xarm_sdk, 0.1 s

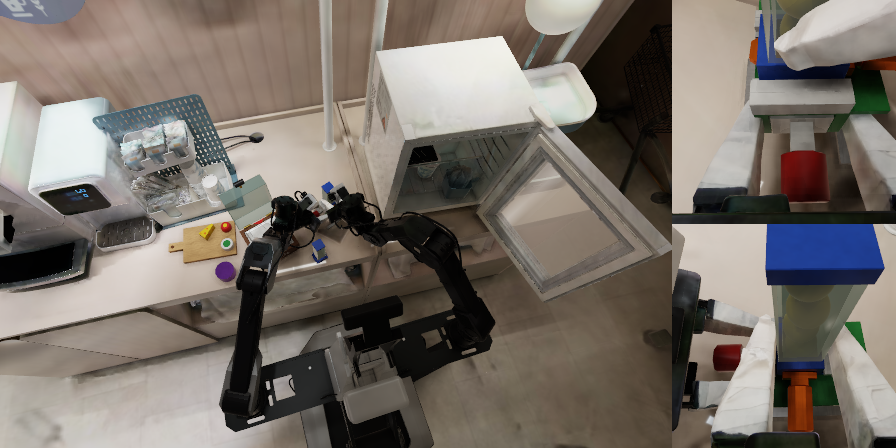R 512 -46 122, 83 31 -45, 35 -94 -1, 30. L 506 -26 64, 34 -84 -42, -93 -37 -1, 48. Camera -51 93 1136, 41 -12 -90, -28 -96 0
right.set_servo_cartesian([511.5, -45.5, 121.6, -179.0, -63.0, 19.6])
right.set_gripper_position(259)
left.set_servo_cartesian([506.4, -25.6, 63.9, -178.1, -65.0, -70.2])
left.set_gripper_position(416)

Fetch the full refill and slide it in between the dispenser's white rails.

right.set_servo_cartesian([512.5, -46.3, 120.8, -179.3, -63.2, 19.3])
right.set_gripper_position(85)
left.set_servo_cartesian([502.8, -28.5, 62.1, -179.5, -64.6, -70.6])
left.set_gripper_position(259)
